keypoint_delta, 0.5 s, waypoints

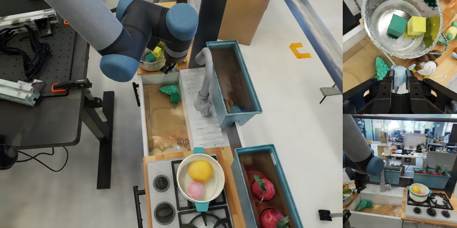R 9 622 519, -8 94 33, 53 -24 81, 17. Camera 669, 1 89 46, 100 -1 0

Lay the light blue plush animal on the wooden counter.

R478353506516501491498512464
